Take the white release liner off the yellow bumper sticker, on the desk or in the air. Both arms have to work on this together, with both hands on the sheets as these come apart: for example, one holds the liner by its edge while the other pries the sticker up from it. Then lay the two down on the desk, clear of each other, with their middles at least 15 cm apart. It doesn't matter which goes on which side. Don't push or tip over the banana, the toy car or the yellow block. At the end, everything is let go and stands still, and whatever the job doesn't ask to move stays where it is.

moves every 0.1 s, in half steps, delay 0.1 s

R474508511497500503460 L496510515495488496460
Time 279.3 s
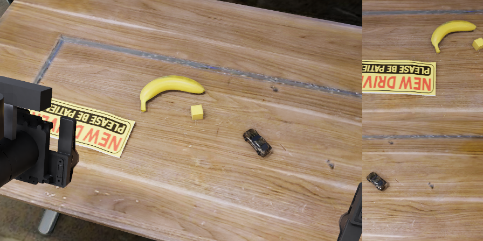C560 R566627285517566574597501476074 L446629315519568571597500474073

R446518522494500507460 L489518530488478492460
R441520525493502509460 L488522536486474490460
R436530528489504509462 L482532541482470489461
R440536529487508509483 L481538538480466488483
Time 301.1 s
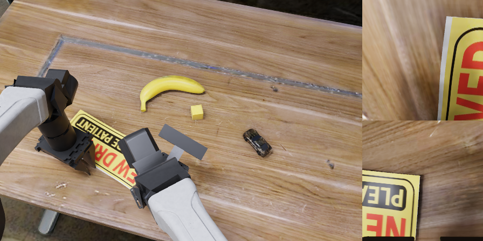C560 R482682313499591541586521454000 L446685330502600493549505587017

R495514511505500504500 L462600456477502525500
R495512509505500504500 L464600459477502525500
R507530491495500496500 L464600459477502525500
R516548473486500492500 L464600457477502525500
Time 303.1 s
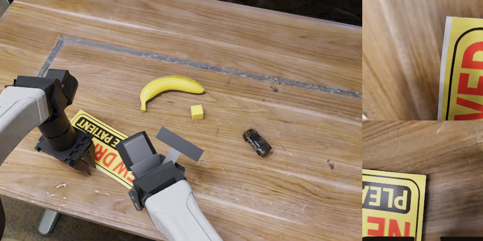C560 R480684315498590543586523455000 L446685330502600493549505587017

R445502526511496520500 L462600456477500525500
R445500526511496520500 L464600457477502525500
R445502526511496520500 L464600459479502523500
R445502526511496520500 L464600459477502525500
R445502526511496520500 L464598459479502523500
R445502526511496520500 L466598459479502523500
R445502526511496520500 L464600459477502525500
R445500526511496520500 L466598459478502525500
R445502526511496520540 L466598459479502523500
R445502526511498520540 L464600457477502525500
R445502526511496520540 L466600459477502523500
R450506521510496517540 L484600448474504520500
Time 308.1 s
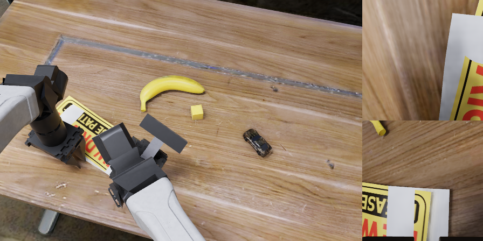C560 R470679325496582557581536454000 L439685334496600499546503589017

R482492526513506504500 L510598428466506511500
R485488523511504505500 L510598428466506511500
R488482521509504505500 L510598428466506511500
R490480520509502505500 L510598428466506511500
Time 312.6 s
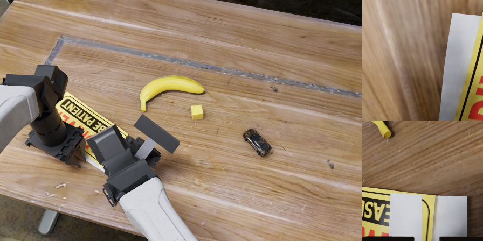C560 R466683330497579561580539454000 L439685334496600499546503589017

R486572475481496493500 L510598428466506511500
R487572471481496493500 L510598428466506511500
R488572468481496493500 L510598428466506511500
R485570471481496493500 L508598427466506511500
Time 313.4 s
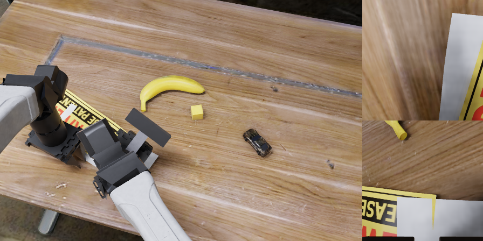C560 R462683334498578563580539454000 L439685334496600499546503589017

R493570465481496495500 L510598428466506511500
R494570463481496495500 L508598427466506511500
R494570463481494495500 L508598427466506511500
R496570463481494493500 L510598428466506511500
R496570463481494493500 L510598428466506511500
R494570463481494495500 L510598428466506511500
R496570463481494493500 L508598427466506511500
R495540472485496496500 L507562446473504509482
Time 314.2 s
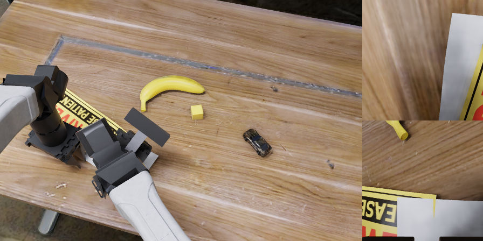C560 R462683334498578563579539454000 L439685334496600499546503589017

R497510481490498497500 L504524464482504505482
R498482491496498499500 L499490475488502505494
R500454500500500500500 L494456484493500502500
R498434499 L494436484493500502500
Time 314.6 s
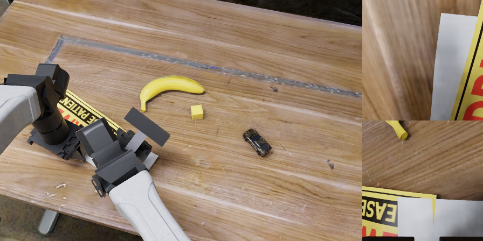C560 R462683334498579562580539453000 L440684335497600501546501589000

R495414503 L496416493
R496436501 L500428500
R499468496 L501446498
R503506488495498496500 L500466492
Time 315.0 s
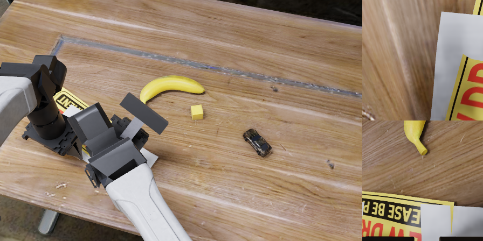C560 R460670336496576564579542455000 L440678334497600497546504589000

R506518487493498496500 L500472494
R508526486491498495500 L497476524508506500500
R514530481488498492500 L494478552515510498500
R519534476486498492500 L493482577519514497500
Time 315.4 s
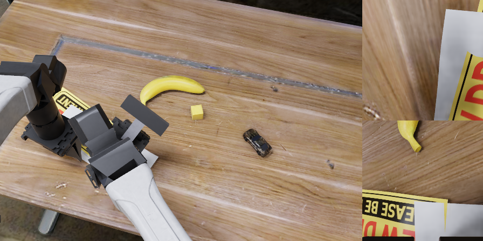C560 R462673334498578562579539453000 L440677334497600497547505588000

R522540473482498491500 L489490584519516497500
R517532478486496492500 L493492556513512497500
R506514485492496498500 L495490546511514497500
R502504494 L497486541509512496500
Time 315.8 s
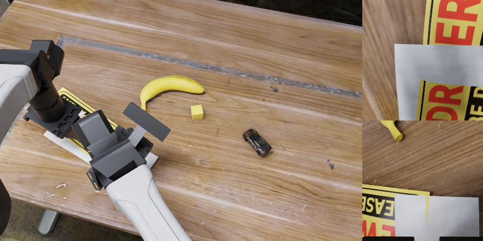C560 R464678331502582556581532451000 L438678345497600505553497585000

R499498496 L499484549511512497500
R495482505 L499484533507508496500
R492474508505498505500 L498486520505508497500
R493474509505498504500 L500486515503508497500
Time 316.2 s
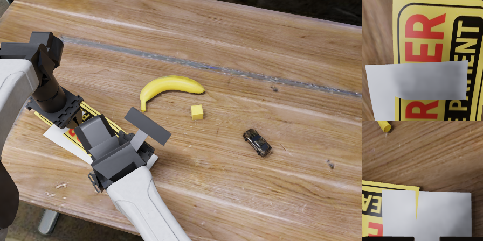C560 R465681329503584554582529450000 L438679353499599510557492582000

R493474509505498504500 L499486518505506497500
R495476509 L500484521505506497500
R496482505 L500484516504506499500
R499486504 L500484516504506499500
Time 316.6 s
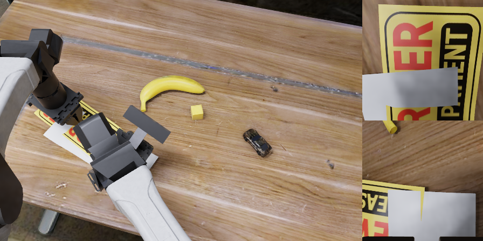C560 R464680329501584555582530452000 L437679356500599512559490580000

R499490504 L500486515502504499500
R499488504 L499486510
R499492502 L499486504
L500484494
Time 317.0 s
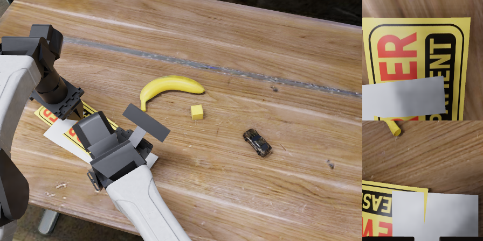C560 R464678330501583556582531452000 L437680359500599514560489579000

L500482494
L501482496
L502482499
L502486501
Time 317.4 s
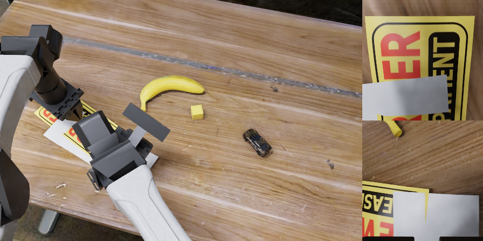C560 R464678330501583556582532452000 L437679358500599512560490579000

L502486501
L501488502
L500492500
L500494500
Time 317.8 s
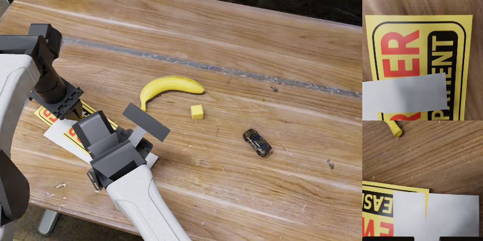C560 R464678330501583556582532452000 L437679358501599513560489579000

L499494502
L499494502
L499494502
L499494502
L499494502
L499494502
L499494502
L499494502
L499494502
L499494502
L500496500
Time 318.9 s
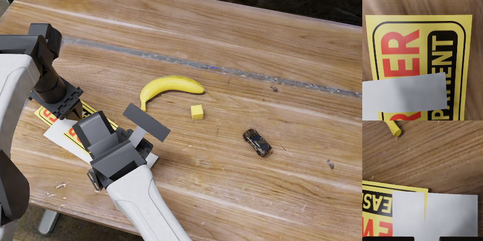C560 R464678330501583555582531452000 L437678358501599513560489579000

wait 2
R502506499 L508508494
R505512497 L513520489
R504518499 L513528491
R500518506 L509528505
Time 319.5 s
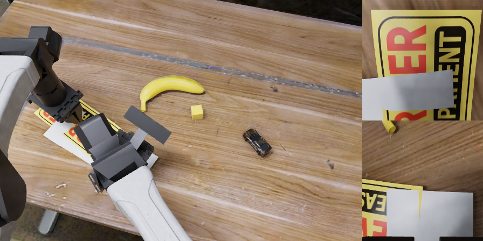C560 R465680328502584554582529451000 L437680356501599511560491579000

R495514511 L508524515508500500500
R494510513505500504500 L508520515508500500500
R494506513505500504500 L507516510506500500500
R495506511 L507512510
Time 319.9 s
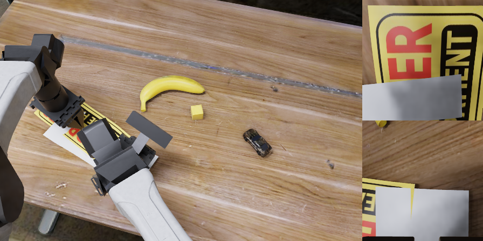C560 R465683328502584554582529451000 L437684356501599511560490579000

R496510507 L508514508
R496514505 L507518504
R496524505 L507528504
R496532505 L507536504
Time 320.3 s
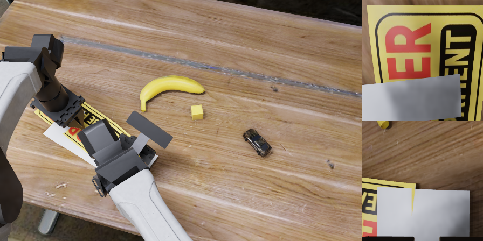C560 R465683329501584555582531452000 L437684356501599513560489579000

R498542506 L507538504
R496550505 L507540504
R496550505 L493540504
R498550506 L479540502500500500500
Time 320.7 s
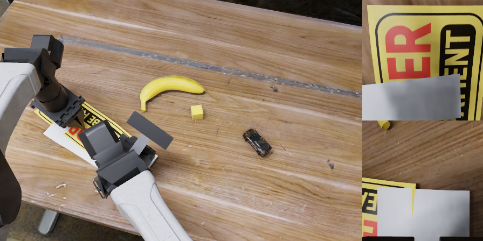C560 R465683329500583556582532452000 L437684357501599515561488579000

R498550501 L454540502501500502500
R500550500 L432540500501500504500
R512550493 L409540499501500511500
R525552484493500496500 L392540499500500515500
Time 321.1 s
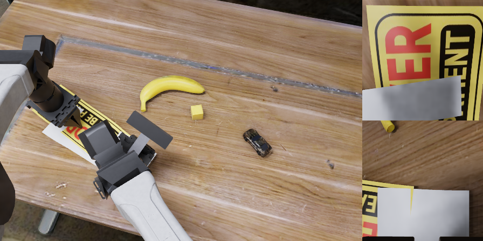C560 R464683330499581558581535453000 L434684358505598518560483578000

R550552468491500495500 L387542497500498516500
R572554458488500492500 L387542495500500516500
R592554447484500489500 L391542495500500516500
R601556445483500487500 L392540493499500518500
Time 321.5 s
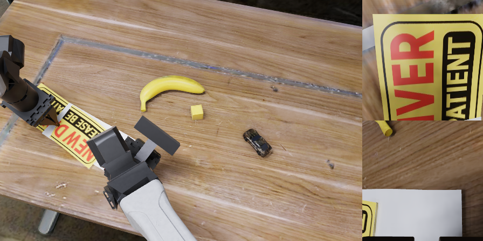C560 R467683329496579562579540454000 L420684359503598522559480578000

R601556443483498485500 L392542493499500518500
R602558441483498485500 L393540491497500518500
R600558439482496484500 L396542492498502516500
R600558439482496484500 L400540495498502514500
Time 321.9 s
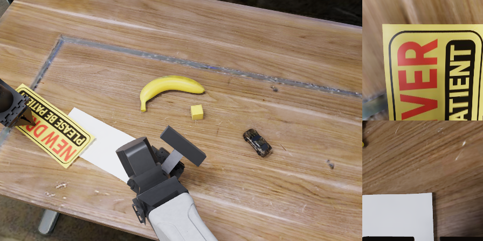C560 R479683324496578563578542454000 L405684359498597525559481578000

R599558436480496484500 L404540500499502512500
R596560433480496484500 L409542506501502511500
R594560431480496484500 L414544503499502510500
R595560429480494484500 L415546501498502508500
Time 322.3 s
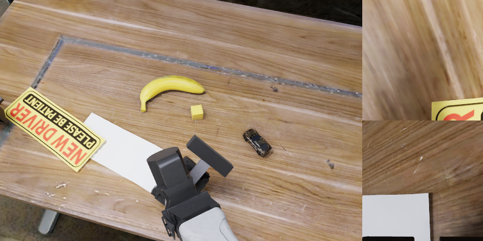C560 R491683320496577563578542453000 L389683360493596529559481578000

R571560439478494483500 L444546501496502507500
R549560449475494485500 L472546494493504504500
R529560456475494485500 L497546489489504501500
R524560457477496485500 L508546492490504499500
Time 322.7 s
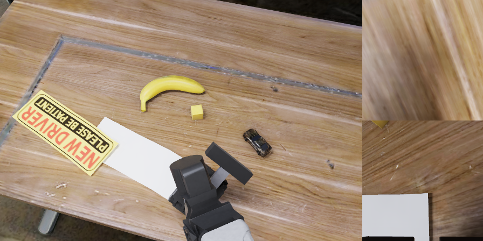C560 R498683317496577564578542454000 L378683360490594532559480578000

R514536466477496485500 L515532492490502499500
R504514478477496487500 L519516491490502499500
R495492488477498487500 L521498491490502499500
R482470503482498491500 L519484493492500500500
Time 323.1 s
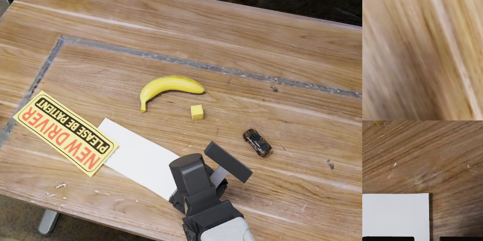C560 R499683316497580560580538453000 L379683360491595530560481577000

R483442510490500493500 L519462476494500500500
R487422509495500496500 L521450454492498500500
R490444499 L517458453490498499500
R491466493 L509458474
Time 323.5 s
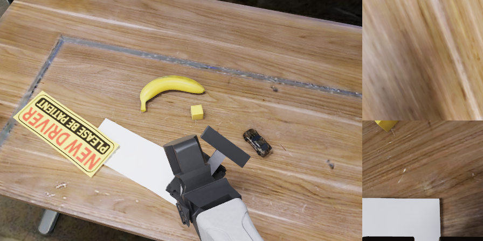C560 R498676318500583556581533451000 L382679357492596527561483577000

R491478493 L501468496
R489474501 L501484496
R485470508506500502500 L501488496
R484468512508500502500 L501488498
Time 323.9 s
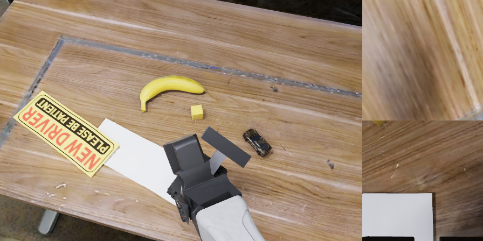C560 R499676315501585552582529450000 L383676355492596527561483577000

R484470514510500503500 L501488498
R488474513508500502500 L502488501
R495482509506502502500 L501488502
R500488508 L501490502
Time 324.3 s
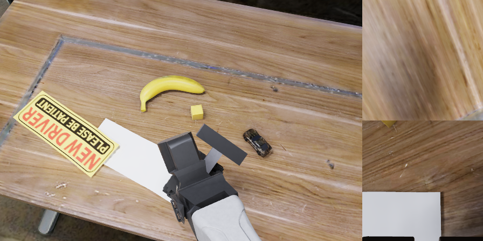C560 R497674316501584554582530452000 L382675354491596526561485578000

R501492504 L499496502
R501496502
hold
hold
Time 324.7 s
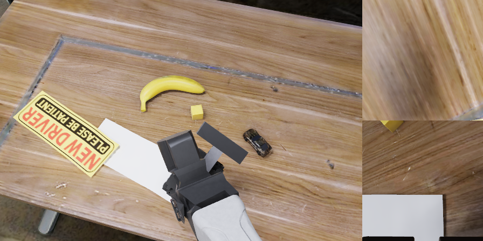C560 R497672317501583555581531451000 L383674355490596527561484578000

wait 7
R493504509 L530504504499500498500
R487508515 L560504508495500495500
R484510520 L576504511493500494500
R481520522 L592504511492500492500
R481540517492500498500 L592506511492498492500
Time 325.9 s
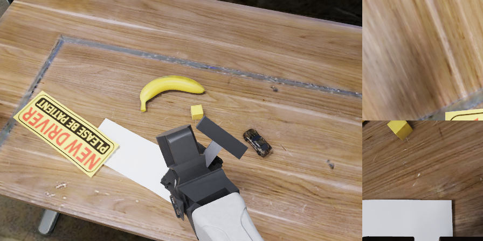C560 R496668320500581559581535452000 L390673356492596526561484578000

R482556512489498495500 L579512508491496493500
R483562508487498494500 L578520503488494492500
R484560504487498494500 L576526503488494492500
R484554504487498494500 L572532503486494492500
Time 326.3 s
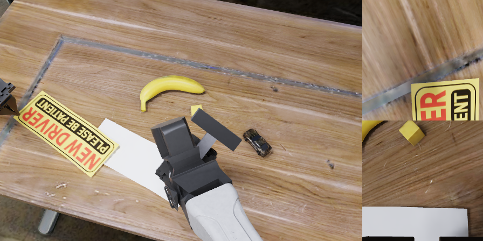C560 R493669324499580560580536453000 L404670359495596526561482577000

R488550499487500494500 L551540496485496494500
R491552495487500494500 L541546493485496494500
R493554494487500494500 L534548489485496494500
R493556494486498492500 L534548491485496494500
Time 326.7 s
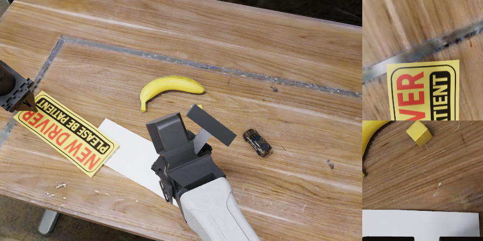C560 R491670327498580560580537453000 L413670361497597525560482578000

R494556492486498492500 L531550492485498496500
R496554491486498492500 L533548495487500496500
R497554489486498492500 L531544494488500497500
R497552489488498492500 L525538492489500495500
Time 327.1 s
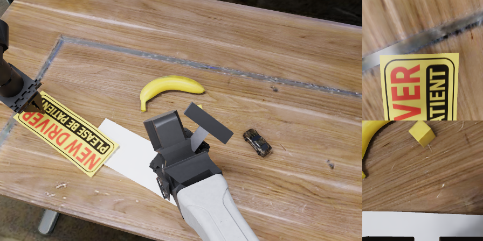C560 R490670328498580560580537453000 L416672361498598522559484579000

R497554489487498494500 L522538494491500495500
R497554489487498494500 L522540496491500495500
R497554489487500494500 L518540495490500497500
R497554489487500494500 L516540494490500497500
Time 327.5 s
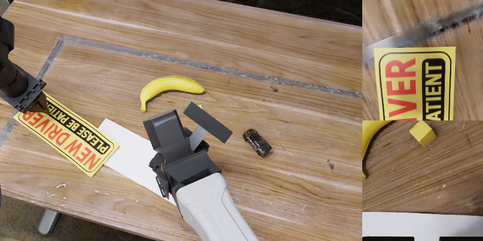C560 R490671328499580560580537453000 L419673361498598521558484580000

R497550489487498494500 L512540495490500497500
R497550487488498492500 L508538494490500497500
R497550487488498492500 L506536493490500497500
R500546485488498492500 L506534493492500498500
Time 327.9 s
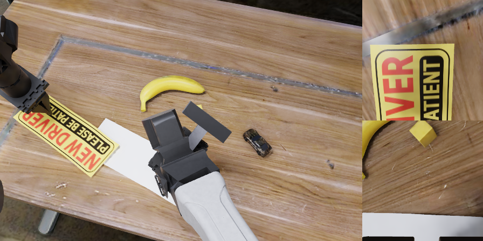C560 R489672329499580559580536453000 L420674361498598521558484580000

R502532486489498495500 L506530493492500498500
R504512495 L505522495
R501494502 L505514497
R500488506 L503506497
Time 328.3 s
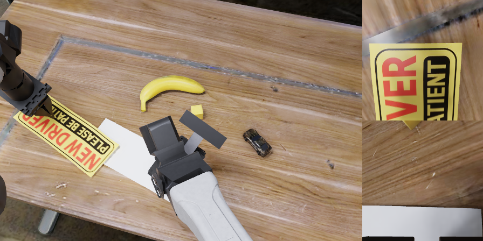C560 R490678326501584554582530451000 L420677361499598518558486581000

R501492504
R501494502 L500496500
R501494502 L500496500
R499494502 L500496500
R499494502 L500496500
R499496502
R499496502 L500496500
R498496501 L499494502
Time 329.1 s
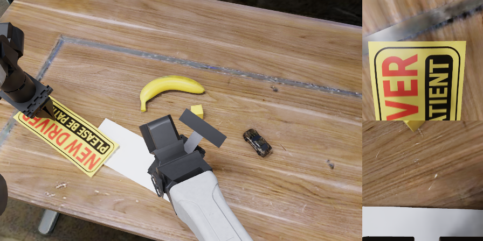C560 R489678326501584554582531451000 L420678360499599516558487581000

R498496501 L499494502
R498496501 L499494502
R498496501 L499494502
R498496501 L499494502
R498496501 L499492504
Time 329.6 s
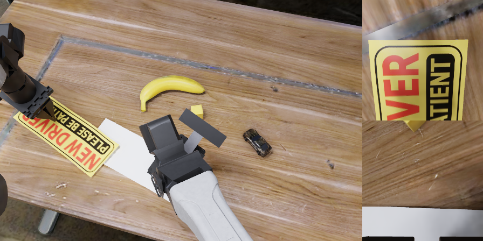C560 R489678327501584554582531451000 L421679360499599516558487581000

R498496501 L499492504
L499492504
L499492504
R500506500 L503502505
R500514500 L507514504
R500522500 L507522504
R501532496 L505522504
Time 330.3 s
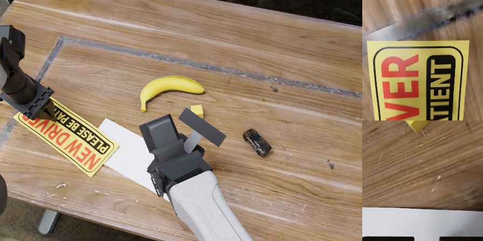C560 R489677327500583556581532452000 L421681360499599515558488581000

R504538493 L504514507
R505540491 L504508509
R505540491 L504504509
R505540491 L504506509
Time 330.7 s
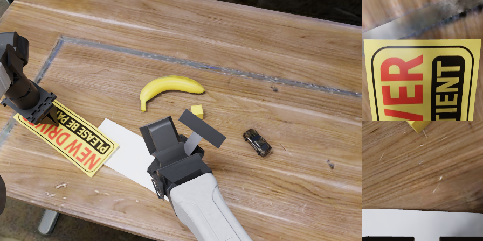C560 R489679328499582557581534452000 L421684359500599515558488581000

R505542491 L504510507
R505544489495500496500 L502514507
R511558476487500494500 L502522501499500502500
R516570465482500491500 L502532494495500503500
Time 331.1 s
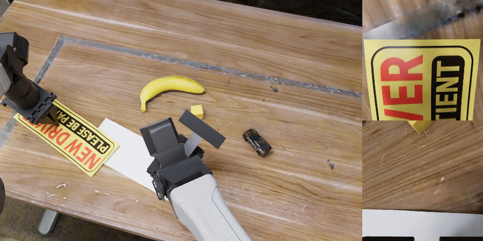C560 R488680328499582558581535453000 L421684359500599516558487581000

R521578456476500489500 L501540490491500502500
R523586448473500486500 L499550483489500503500
R529596440467500485500 L498558479484500504500
R531602434464498482500 L497566474482500505500
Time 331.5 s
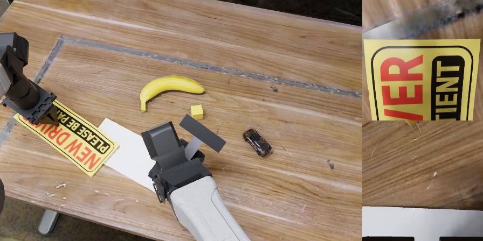C560 R489683326500583555582532452000 L421684359500599516558487581000

R536588437469500485500 L489566474482500505500
R541588435469500485500 L480566476484500506500
R555588428467500483500 L460566479486500506500
R566588421466500482500 L443566480487500509500
